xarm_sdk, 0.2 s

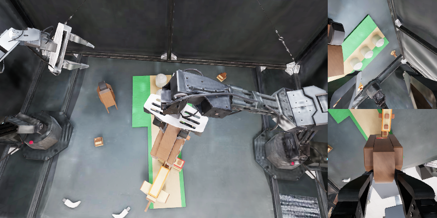R -52 -30 299, -4 1 -100, -37 -93 1, 34. L 216 274 261, 31 -67 -67, 73 -28 62, 62. Camera -260 -17 867, 44 2 -90, 8 -100 1
right.set_servo_cartesian([-52.3, -30.3, 298.7, 179.6, 2.1, -21.9])
right.set_gripper_position(460)
left.set_servo_cartesian([216.4, 273.8, 261.2, 137.1, 23.9, 48.6])
left.set_gripper_position(839)

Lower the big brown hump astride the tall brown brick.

right.set_servo_cartesian([-59.7, -35.2, 287.5, 178.2, 1.5, -21.2])
right.set_gripper_position(0)
left.set_gripper_position(842)
